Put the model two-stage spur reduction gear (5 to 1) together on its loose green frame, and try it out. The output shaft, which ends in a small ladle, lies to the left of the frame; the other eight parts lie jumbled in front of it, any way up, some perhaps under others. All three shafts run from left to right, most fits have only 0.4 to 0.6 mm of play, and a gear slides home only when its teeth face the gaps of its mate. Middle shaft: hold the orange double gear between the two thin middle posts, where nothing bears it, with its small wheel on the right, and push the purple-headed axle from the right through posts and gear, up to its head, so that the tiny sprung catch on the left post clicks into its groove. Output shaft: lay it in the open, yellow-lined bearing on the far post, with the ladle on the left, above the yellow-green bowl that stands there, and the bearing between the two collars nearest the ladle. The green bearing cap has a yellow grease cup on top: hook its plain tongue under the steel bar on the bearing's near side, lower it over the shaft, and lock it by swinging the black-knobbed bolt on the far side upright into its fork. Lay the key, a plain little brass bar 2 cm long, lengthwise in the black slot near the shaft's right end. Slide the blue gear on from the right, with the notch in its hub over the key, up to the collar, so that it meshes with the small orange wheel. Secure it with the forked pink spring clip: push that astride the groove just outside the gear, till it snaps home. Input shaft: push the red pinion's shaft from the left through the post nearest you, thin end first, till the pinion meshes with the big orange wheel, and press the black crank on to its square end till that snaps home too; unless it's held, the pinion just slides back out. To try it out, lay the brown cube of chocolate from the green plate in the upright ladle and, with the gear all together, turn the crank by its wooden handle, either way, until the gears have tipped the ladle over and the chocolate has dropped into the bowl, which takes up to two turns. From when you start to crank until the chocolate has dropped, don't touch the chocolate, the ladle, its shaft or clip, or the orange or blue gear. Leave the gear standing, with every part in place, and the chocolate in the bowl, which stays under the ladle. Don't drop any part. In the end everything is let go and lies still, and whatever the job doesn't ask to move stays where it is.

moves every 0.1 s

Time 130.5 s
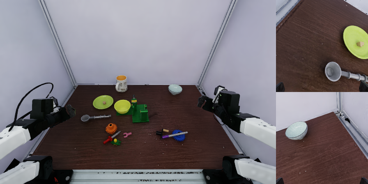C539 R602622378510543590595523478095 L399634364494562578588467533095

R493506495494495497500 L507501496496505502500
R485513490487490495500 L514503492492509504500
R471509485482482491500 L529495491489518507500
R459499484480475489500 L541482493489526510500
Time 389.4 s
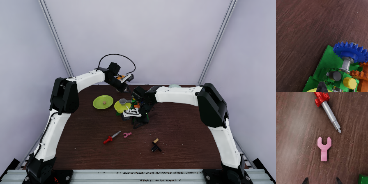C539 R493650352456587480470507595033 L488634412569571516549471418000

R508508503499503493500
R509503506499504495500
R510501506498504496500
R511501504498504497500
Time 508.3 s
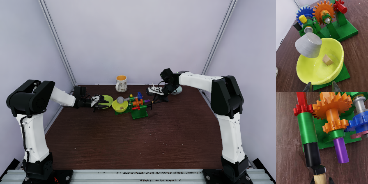C539 R525640394446584506493489599016 L452645394591532525509544411026

R509525469487497492500
R509525469487497492514
R509524469487497492514
R510524470487497491510
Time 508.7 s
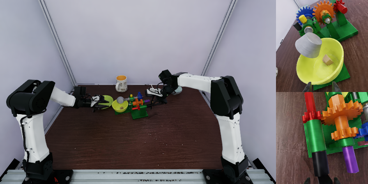C539 R522641390444583502490491599029 L452645394591532525509544411026

R518521480489500490500
R524517489491502491500
R522516490491502491500
R521516489491502491500
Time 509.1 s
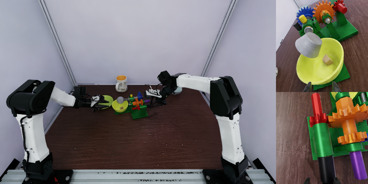C539 R521642389445583500489492599030 L452645394591532525509544411026

R520515488491501491500
R518513487492501492500
R514509485493499493500
R512503485494498494500
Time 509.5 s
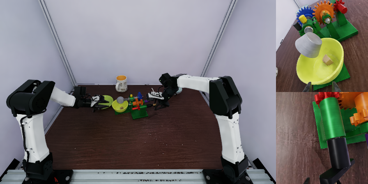C539 R527647386451587494490502599030 L452645394591532525509544411026

R508492493498498498500
R508479498
R511470501501499501500
R515460501
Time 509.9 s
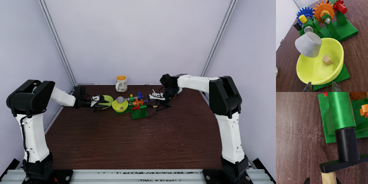C539 R530647385454588491489505599030 L452645394591532525509544411026

R517452502
R515450502503499502500
R510450502505499504500
R505452503507498505500
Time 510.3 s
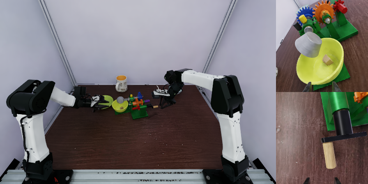C539 R537641385456589487491510599030 L452645394591532525509544411026

R501452505509498506500
R498455508510498506500
R495459508510499506500
R494463507510499506500
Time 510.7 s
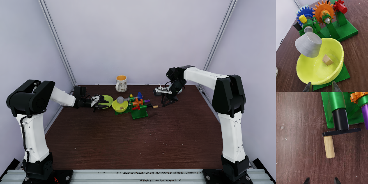C539 R539637385456589487490509599030 L452645394591532525509544411026

R493467507509499506500
R493467507510499506500
R492468508510499506500
R492468508510499506500
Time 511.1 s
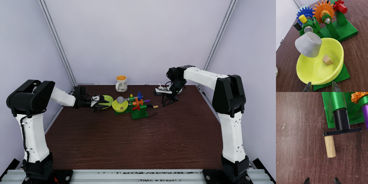C539 R539637385456589487490509599030 L452645394591532525509544411026

R493468508510499506500
R493470507509499506500
R494479505507499505500
R495491502503499503500
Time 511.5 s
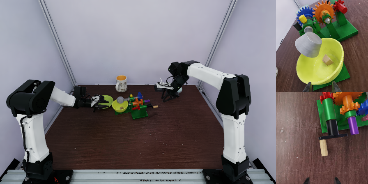C539 R538628386452588495490500599030 L452645394591532525509544411026

R496503500
R497507501
R498507501
R499507502
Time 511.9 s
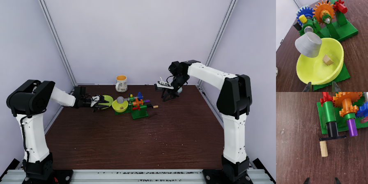C539 R538627386452587495489500599030 L452645394591532525509544411026

R499507501
R500507501
R500506501
R500503501
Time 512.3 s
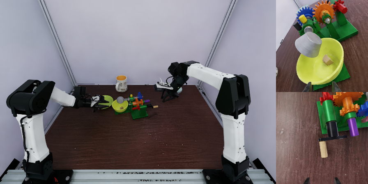C539 R537629387452587494489501599030 L452645394591532525509544411026

hold
hold
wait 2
R496503510506510496500
R491507521513520492500
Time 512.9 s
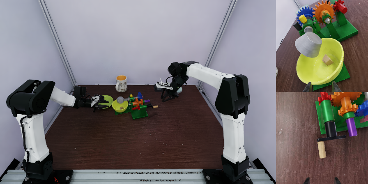C539 R537630388452588497492499600030 L452645394591532525509544411026

R481508513519534490528
R472502500525544490528
R465484481530551499519
R462467476536557508500
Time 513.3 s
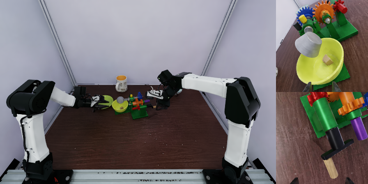C539 R528636380467592522519484597058 L452645394591532525509544411026

R463458476538561524500
R465454479539562536500
R467465487535559549500
R469474494532555559500
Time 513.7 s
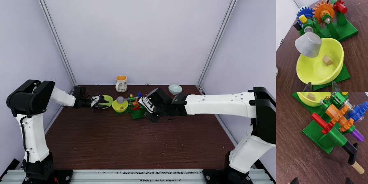C539 R514632365466571561561467572058 L452645394591532525509544411026

R481497509526547557500
R491514519521540553500
R500525530516532542500
R506527534513526534500
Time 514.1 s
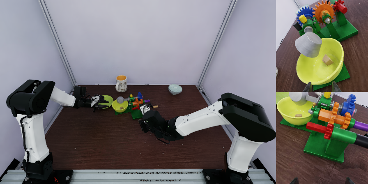C539 R509645365466549580587485546058 L452645394591532525509544411026

R508518535511520527500
R509512535510516522500
R509507533508513516500
R507506531506510511500
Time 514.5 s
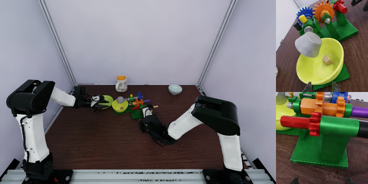C539 R510656374469541586593495536058 L452645394591532525509544411026

R503500530505508508500
R497494531505507508500
R495492528505505507500
R496494524504504506500
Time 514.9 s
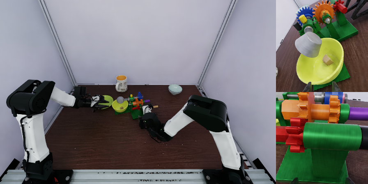C539 R509658382471539587595498532058 L452645394591532525509544411026

R499496519504504504500
R501496517504504503500
R501494513504504503500
R502492511504503503500
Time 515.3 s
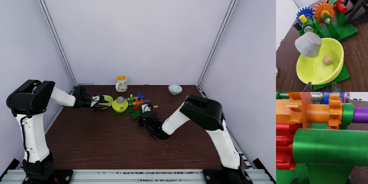C539 R508660386471539588595499532058 L452645394591532525509544411026

R503491508504503503500
R503491507504503503500
R503491506503504503500
R503491505503504503500
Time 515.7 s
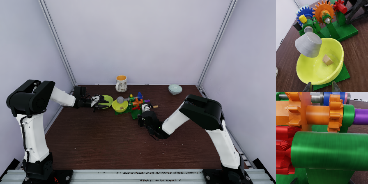C539 R508659386471538588595499532058 L452645394591532525509544411026

R503491505503504503500
R504492505503504503500
R504493505503504503500
R504493504503504502500
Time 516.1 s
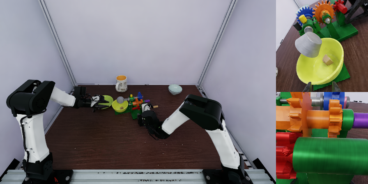C539 R508658387471537588595500532058 L452645394591532525509544411026

R504495503502503501500
R504497502
R502499501
hold
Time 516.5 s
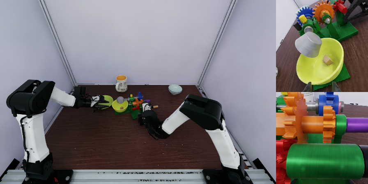C539 R509657388473535590596500529058 L452645394591532525509544411026

hold
hold
hold
R500500499500500500473
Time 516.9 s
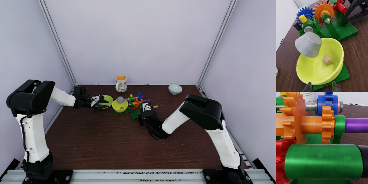C539 R509657388473535590596500529054 L452645394591532525509544411026

R500500499500500500473
R500501499500500500482
R499500499500500500495
R499500499500500500495
R500500499500500500495
R500500500500500500505
hold
R499501499
R498502498499499500500
R498503496
R498505495498499499500
R500507492498500498500
R501508489498502498500
R502508485498504498500
R503509482497506498500
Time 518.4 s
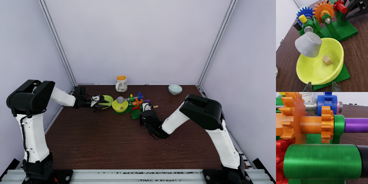C539 R509657388474535590596500528037 L452645394591532525509544411026

R504509478497508498500
R505509476497510498500
R505509474497510498500
R506510473497510497500
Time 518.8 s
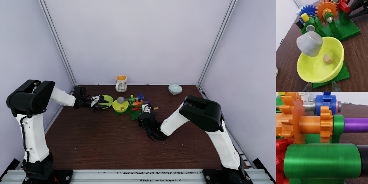C539 R509657385480535592598500521037 L452645394591532525509544411026

R506509472497509497500
R506509472497509497500
R505508473497507497500
R503508474497506498500
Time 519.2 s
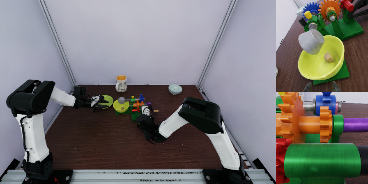C539 R509657382486534593599500515037 L452645394591532525509544411026

R503507477497504498500
R503507479497502498500
R503506483498502498500
R504504486498502499500
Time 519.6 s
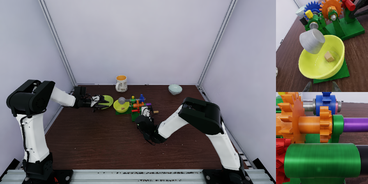C539 R509657381488534593599500513037 L452645394591532525509544411026

R505503487498503500500
R505501489499503500500
R505501489499503500500
R505501489499503500500
R505501489499503500500
R505501489499503500500
R505501489499503500500
R505501489499503500500
R505501489499503500500
R505501489499503500500
R505501489499503500500
R505501489499503500500
R505501489499503500500
R505501489499503500500
R505501489499503500500
R505501489499503500500
R505501489499503500500
R505502489499503500500
R505501489499503500500
R504501491
R502500492499501500500
R501500495
R500500498500500500500
R500501499
R500501500
R501501500500500500522 L499501499
R501501499500500500522 L499501498499501500500
R501501499500500500516 L497500496
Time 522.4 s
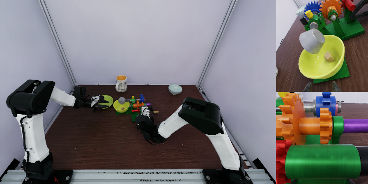C539 R509657381488534593599501513058 L452645394591532525509544411026

R501502499 L494499494498502500500
R503502495 L488496493
R503501492499501499500 L483491492
R505499485 L480485493
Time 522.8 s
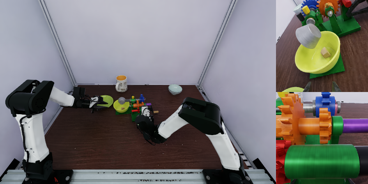C539 R509657381488534593599501513058 L449647393591534524508541409026

R506497478 L481479493
R508493469499501497500 L484476494503502498500
R508485466499501497500 L487475496503502498500
R508476466 L490478498504501498500
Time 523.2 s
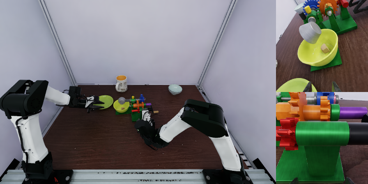C539 R510657373488535593599499513058 L444645392591534524509541409026

R509472467 L492479500503501498500
R510474470 L495480501504501498500
R511477472500502497500 L497482501503502498500
R510482476500501497500 L498483501503502498500
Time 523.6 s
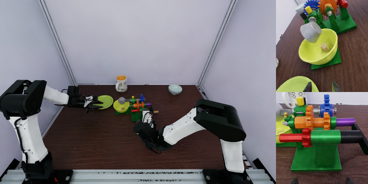C539 R510648364487534593599502514058 L443644391591534524509541409026

R510485479500501497500 L499483502503502498500
R509489484500501497500 L499483502503501498500
R508492488 L498484502503501498500
R508495492500501497500 L498485502503501498500
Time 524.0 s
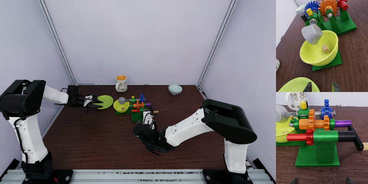C539 R510645361487534593599502514058 L443642392591533524508542410026

R507497494 L499488501503501499500
R506497495 L500494500
R506496496
R506496496 L500503499
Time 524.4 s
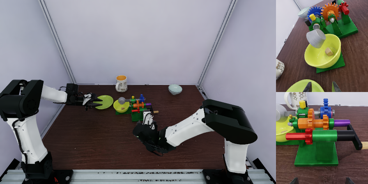C539 R510645360487534593599501513058 L443639392592532524508544411026

R506496496 L500503500
R505497496 L500502500
R503498497 L500502500
R502501498 L500502500
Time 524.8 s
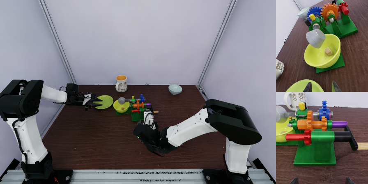C539 R511643359488534593599500513058 L443639392592532524508544411026

R502502500 L500502500
L500502500
L500502500
hold
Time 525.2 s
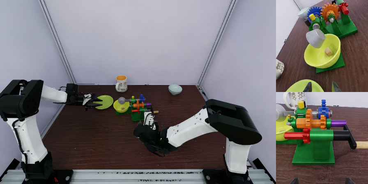C539 R512644359488534593599499513058 L443639392592532524508544411026

hold
hold
L500502500
hold
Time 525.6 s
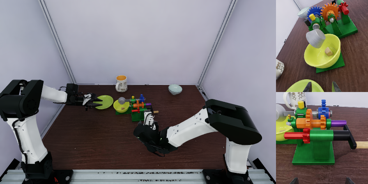C539 R512644359488534593599499513058 L443639392592532524508544411026

hold
hold
hold
hold
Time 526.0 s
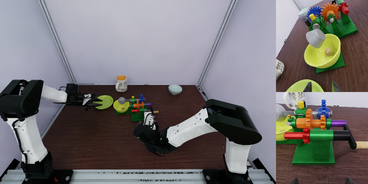C539 R512644359488534593599499513058 L443639392592532524508544411026

hold
hold
hold
hold
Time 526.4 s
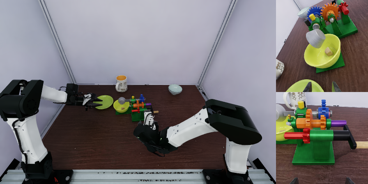C539 R512644359488534593599499513058 L443639392592532524508544411026

done
